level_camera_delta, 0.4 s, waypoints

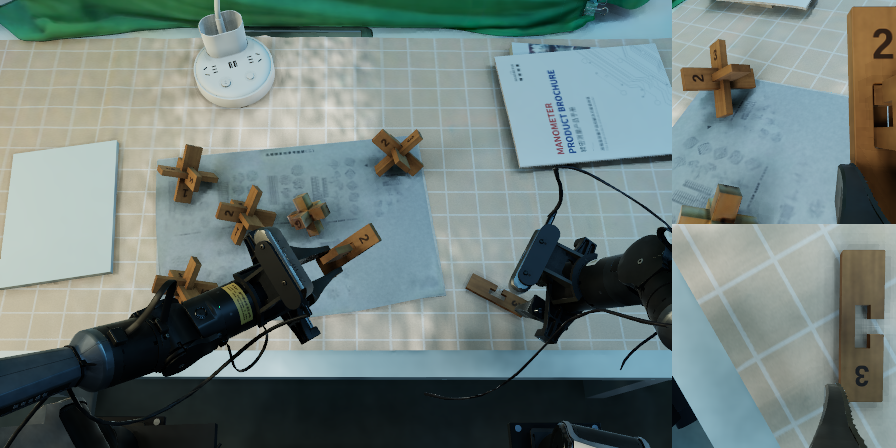R 264 786 223, -29 94 16, 49 0 87, 44. L -16 709 241, 72 45 53, 50 18 -85, 24. Camera 855, 0 92 38, 100 0 0

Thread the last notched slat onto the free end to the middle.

R504524499499500497501 L503503496516513500476
